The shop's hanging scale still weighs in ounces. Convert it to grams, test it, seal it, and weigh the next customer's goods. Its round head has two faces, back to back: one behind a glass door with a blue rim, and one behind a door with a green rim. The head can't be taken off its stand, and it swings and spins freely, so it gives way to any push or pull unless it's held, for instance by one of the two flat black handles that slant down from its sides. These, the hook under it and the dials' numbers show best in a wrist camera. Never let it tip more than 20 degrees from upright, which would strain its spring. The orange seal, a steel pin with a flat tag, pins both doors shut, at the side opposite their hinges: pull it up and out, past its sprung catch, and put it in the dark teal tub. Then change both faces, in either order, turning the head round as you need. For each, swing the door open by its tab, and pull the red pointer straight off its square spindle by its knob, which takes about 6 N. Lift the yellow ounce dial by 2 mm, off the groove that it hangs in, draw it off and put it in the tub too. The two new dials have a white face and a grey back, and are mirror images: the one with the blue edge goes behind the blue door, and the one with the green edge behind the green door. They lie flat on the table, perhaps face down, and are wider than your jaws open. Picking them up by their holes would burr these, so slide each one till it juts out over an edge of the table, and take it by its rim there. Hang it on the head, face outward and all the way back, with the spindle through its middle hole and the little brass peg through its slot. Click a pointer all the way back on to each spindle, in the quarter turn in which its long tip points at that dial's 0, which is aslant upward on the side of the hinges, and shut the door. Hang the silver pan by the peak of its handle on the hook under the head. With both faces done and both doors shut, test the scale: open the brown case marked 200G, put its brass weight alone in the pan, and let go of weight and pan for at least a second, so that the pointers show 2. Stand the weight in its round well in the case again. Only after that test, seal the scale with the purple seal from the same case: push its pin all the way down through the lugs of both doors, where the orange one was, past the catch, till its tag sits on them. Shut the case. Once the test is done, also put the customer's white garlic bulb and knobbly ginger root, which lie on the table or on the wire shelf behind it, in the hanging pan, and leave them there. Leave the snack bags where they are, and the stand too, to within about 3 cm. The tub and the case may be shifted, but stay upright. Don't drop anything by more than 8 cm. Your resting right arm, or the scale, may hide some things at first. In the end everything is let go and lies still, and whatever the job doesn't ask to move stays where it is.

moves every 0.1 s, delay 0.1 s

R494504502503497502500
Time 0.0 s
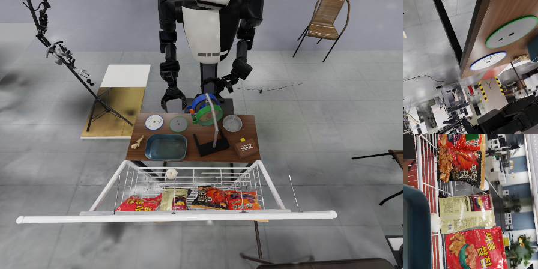C563 R461695381513517402401510489091e441668529 L496719444409524467466411530092e574666536

R489508503505494504500
R474514506510488508500e443486493
R465522509515483511500e427479487
R456524509516480516500
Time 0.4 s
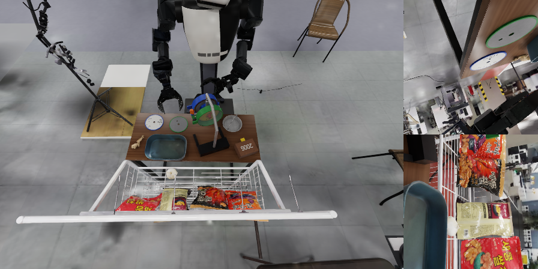C563 R453703384527533410404504473091e426664525 L496719444409524467466411530092e574666536

R456526510517479515500
R453529510518480515500
R453530509518480515500
R455530509518480515500
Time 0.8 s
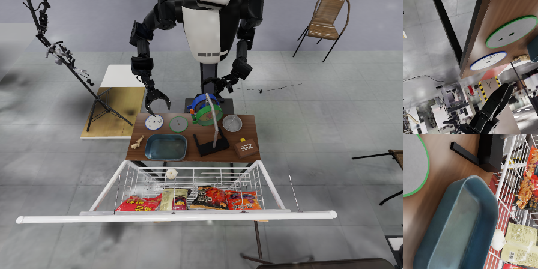C563 R437715389543562434418496443091e402652513 L496719444409524467466411530092e574666536

R455531509518481515500
R462528508516483512500
R468524507513486510500
R478517504509491507500
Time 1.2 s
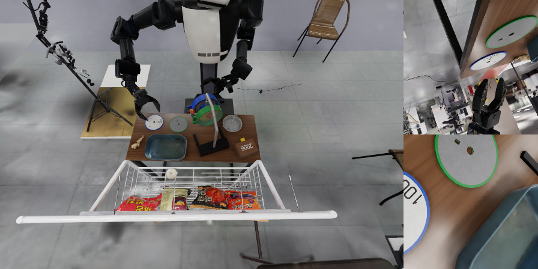C563 R422725393544581462436499423091e388641497 L496719444409524467466411530092e574666536

R486511503506495505500
R494505501502497502500
R498502500
hold
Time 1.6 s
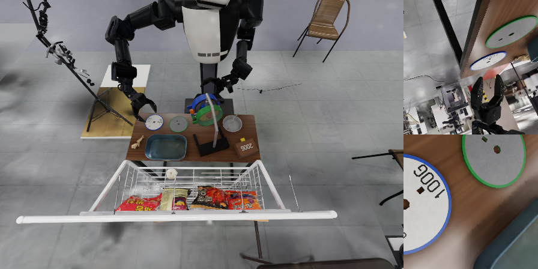C563 R418728393543585468440500420091e386638491 L496719444409524467466411530092e574666536

hold
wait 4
R505501496
R510503492
R522507483
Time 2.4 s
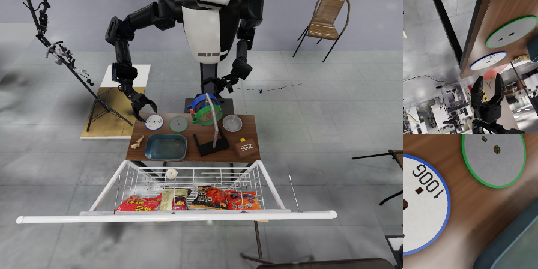C563 R420729392543585468440500420091e387640489 L496719444409524467466411530092e574666536

R531510476
R531510477
R525510479
R515513487
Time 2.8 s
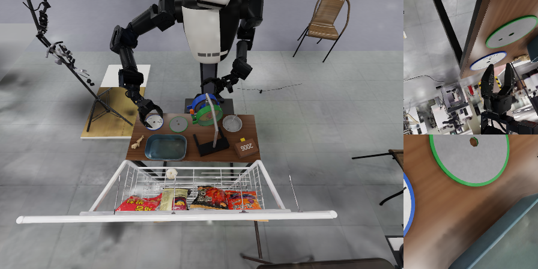C563 R431733383542585468440500420091e390647482 L496719444409524467466411530092e574666536

R509514493
R502514498
R501512499
R496507502500501500500
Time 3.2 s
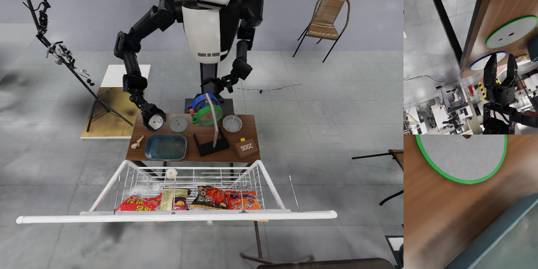C563 R433739382543585468440500420091e393650480 L496719444409524467466411530092e574666536

R493502504500502500500
R488501504501508500500
R486501502501513501500
R481501503500522500500
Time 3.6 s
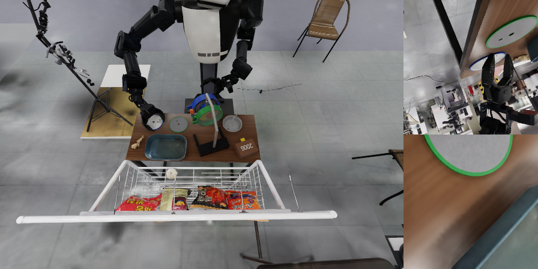C563 R429739382539585464432500427092e394652483 L496719444409524467466411530092e574666536

R476500505500529500500
R473501510501533500500
R473500512500534500500
R475500517500534499500
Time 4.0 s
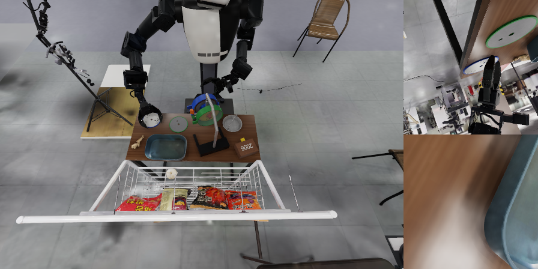C563 R418739384518585450406499465092e403661493 L496719444409524467466411530092e574666536

R476500520500534499500
R481500519500529500500
R486500517501524500500
R491500512501516499500
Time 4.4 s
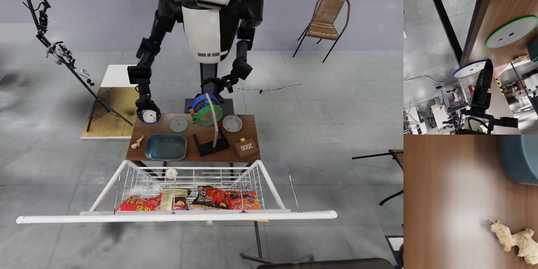C563 R410739391496585447400500507092e419672501 L496719444409524467466411530092e574666536

R495500508500509499500
R497500504500504500500
R499500502
hold
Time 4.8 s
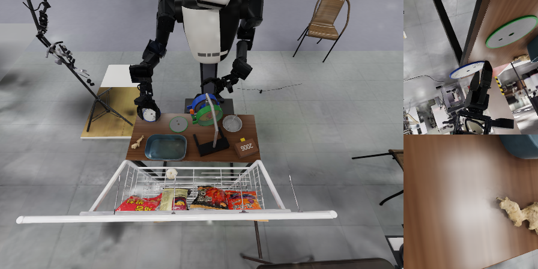C563 R409739393492585447401500515092e425675502 L496719444409524467466411530092e574666536

hold
hold
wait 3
R500495498
R499490495
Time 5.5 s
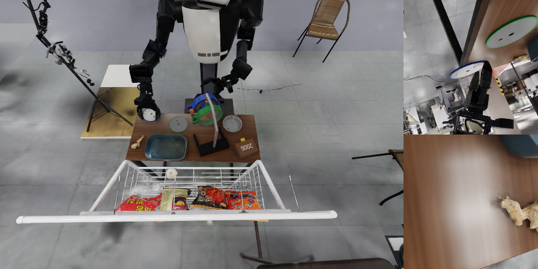C563 R409739394492585448401500515092e426676501 L496719444409524467466411530092e574666536

R501477494
R503468497
R510473497499502500500
R517482496499503500500e512506492
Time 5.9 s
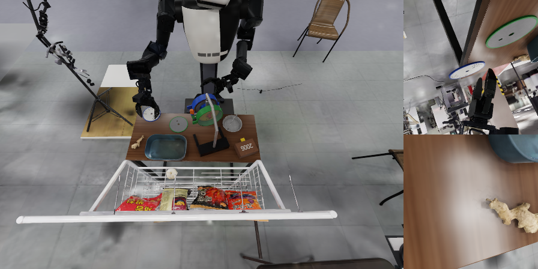C563 R410730393491585449401499517092e429677498 L496719444409524467466411530092e574666536

R535489494498504500500e525509492
R541494495499506501500
R562496493499506498500
R565496492499507499500
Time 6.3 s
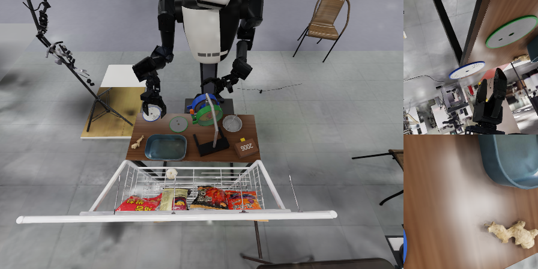C563 R426727392485585450403498526092e441681495 L496719444409524467466411530092e574666536

R569499492499506498500
R566502493499507498500
R556507499501506499500
R551506499501503499500
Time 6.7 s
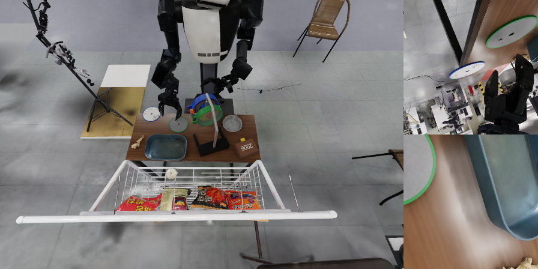C563 R451727389480585450407499537092e451682495 L496719444409524467466411530092e574666536

R533504499500502499500e498500499
R521503499e493500498
R508503500
R504502500
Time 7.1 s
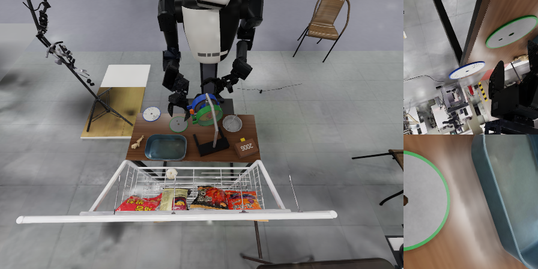C563 R461728389480585451408500538092e451682495 L496719444409524467466411530092e574666536

hold
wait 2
R497502493
R495503487
R489507474
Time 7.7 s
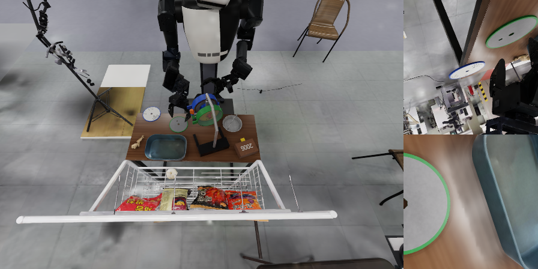C563 R460729387480585451408500538092e449682492 L496719444409524467466411530092e574666536

R485510464500501500500e473498465
R483511466e469496466
R486512473
R495515484
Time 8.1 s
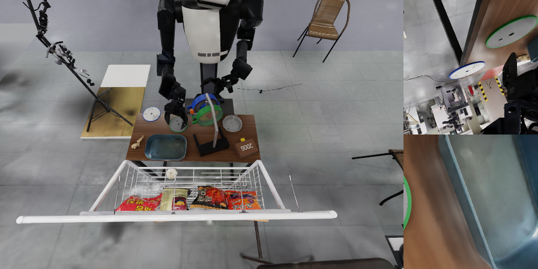C563 R454733374479585451408500539092e442682482 L496719444409524467466411530092e574666536

R496515491e485496491
R499515498e483496495
R500512500
R505507504
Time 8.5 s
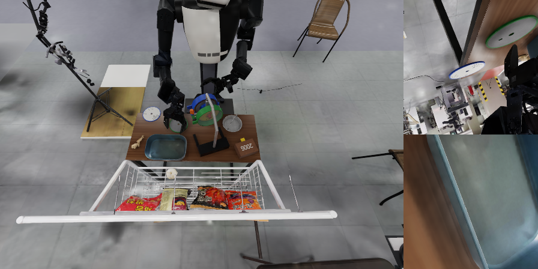C563 R454738372479585451408500539092e437680479 L496719444409524467466411530092e574666536

R505503508500498500500
R512501508500490500500e480495502
R517500506500483500500e472491497
R523500509500475501500
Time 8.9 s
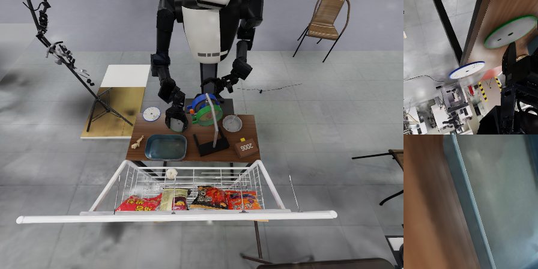C563 R457739374485585449404500528092e430678480 L496719444409524467466411530092e574666536

R528500514500469500500
R524500520500466500500
R519500524500464501500
R514501527500463501500
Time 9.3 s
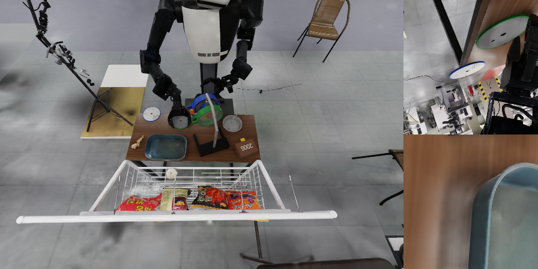C563 R467739381512584448402501479092e414669478 L496719444409524467466411530092e574666536

R511501529500462501500
R505501531500463502500
R503501533501463501500
R499501532501463501500
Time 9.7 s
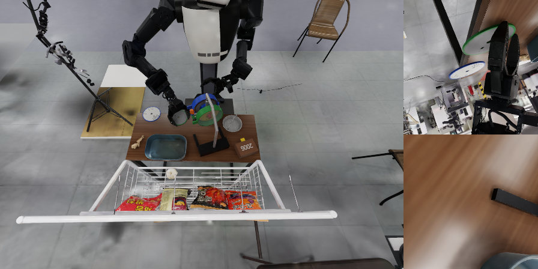C563 R470739392537584461428500431092e397654474 L496719444409524467466411530092e574666536

R495501531500464501500
R493501526500470501500
R491502520501476501500
R492502513501484500500
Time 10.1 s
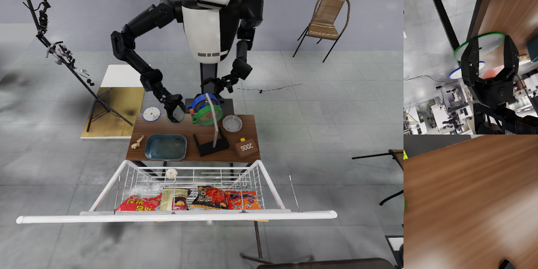C563 R469739403550585482466500406092e390642471 L496719444409524467466411530092e574666536

R493502507500491500500
R496502504500496501500
R497502502
R498502502
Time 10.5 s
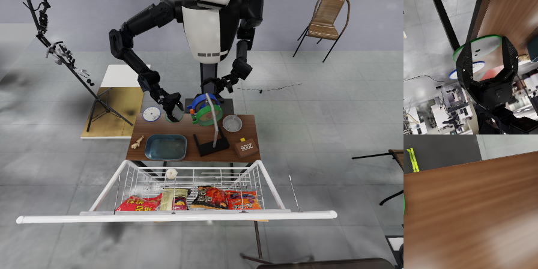C563 R467739404552584485474499404092e389640471 L496719444409524467466411530092e574666536

R498502502
R498502502
R498502502
R498502502
R498502502
R498502502
R499502502
R499502502
R499502501
R499502501
R501496501 L506496496497501499500
R504491500 L512493492494501498500
R504473498500500498500 L527485482486502496486
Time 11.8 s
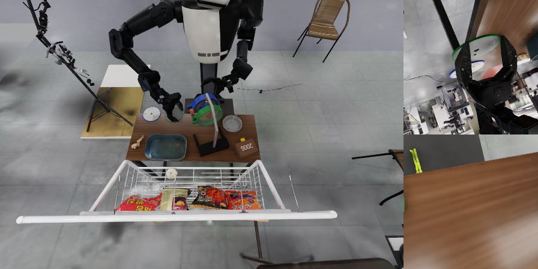C563 R467738405550586487473500404092e388638471 L498718442409524467465412533092e578666534

R503456495498500496500 L537478475481504495486e550498487
R497442485495502491482 L545474469477505494477e557497482
R496435480494503486482 L547474469476506493483
R491434477493503484467 L545474465475505492480
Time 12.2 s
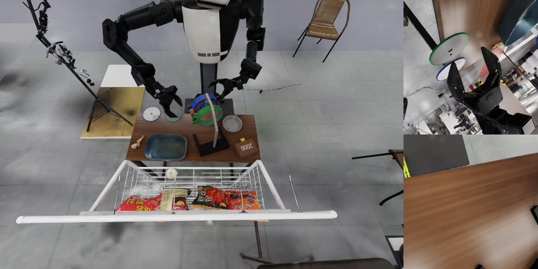C563 R466717401560578482471500404082e383626473 L515707431408520467463430561070e593666529

R492435477492504483474 L544475460474505492487
R495437474492505482470 L539478454473505493484
R500437473493504482480 L536482449473505492489
R509440471493504482480 L527487445474505493490
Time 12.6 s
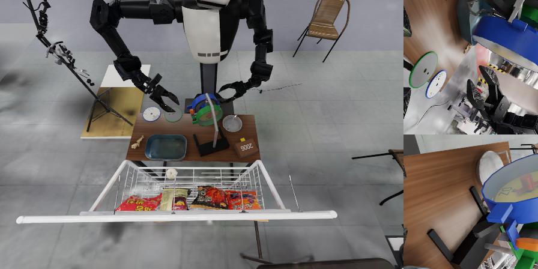C563 R465691392577557471465500406047e380611475 L530698414407517467463463585053e603667517

R515442467492505482487 L521490442474505493494
R520451471493504484491 L512495450480504494500
R522460474494503486495 L507497457484503495500
R518472482496502490500 L502499472489502498500
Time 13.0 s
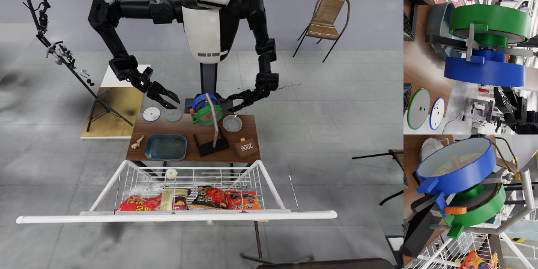C563 R472672381585537463460500408034e380612475 L537695393407515468467495594047e604672501

R511481487497501494500 L500500482494501499500
R505489492498501497500 L500501492
R503493496 L500499497
R502495498
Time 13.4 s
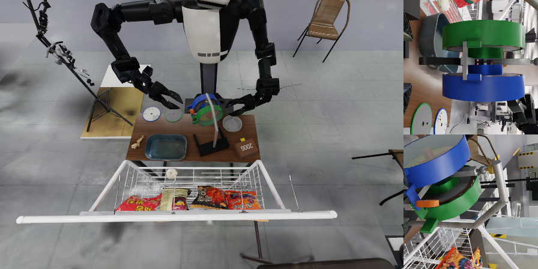C563 R474669378586532461459500409033e381616474 L537695389406514468467500594047e603673495

R502495499
R502495499
R502495499
R502495499
R502495499
R501496499
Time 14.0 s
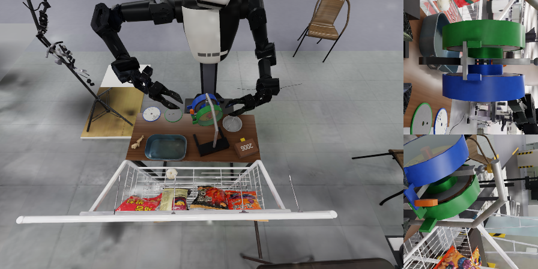C563 R474668378586532461459500409033e381616474 L537695389406514468467500595047e603673495

R501498499
hold
hold
L491501496
L483501493
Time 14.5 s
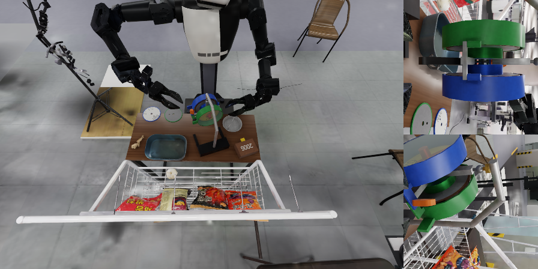C563 R474667378586531461459500409033e381616474 L536695388406514468467500595047e602674494

L474502490
L469503488
L473502491
L482502494
